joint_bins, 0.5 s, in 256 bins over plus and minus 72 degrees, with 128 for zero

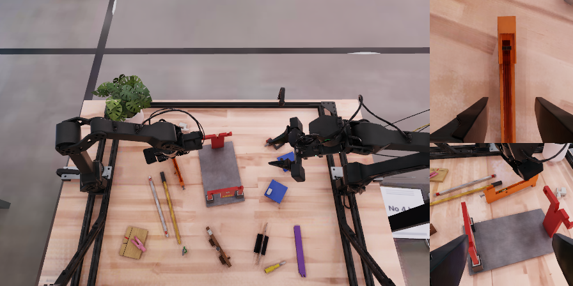R joints -4 53 53 -32 0 1, 26 -151 277, 7 84 -54, 100 -9 0, 61. L joints 14 102 66 -58 -19 -97, 115 183 81, 31 12 -94, 33 -94 -1, 33. Camera -303 8 1029, 43 1 -90, 1 -100 -1

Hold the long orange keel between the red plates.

128 128 128 128 128 128 195 129 129 127 130 128 126 104
